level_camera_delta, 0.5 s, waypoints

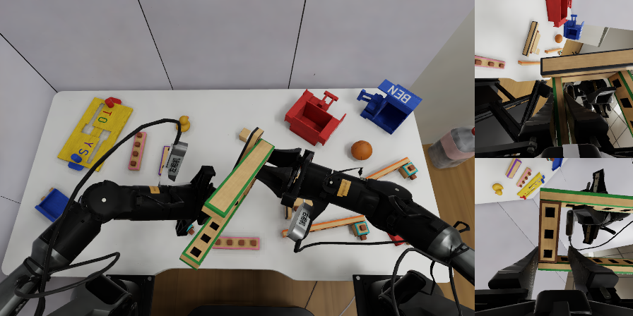R 27 515 214, -91 8 39, -37 -57 -73, 54. L -38 559 151, 85 52 13, 41 -78 47, 15. Camera 854, -3 92 40, 100 4 0

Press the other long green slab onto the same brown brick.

R526496470481501511499 L510510540483495502485
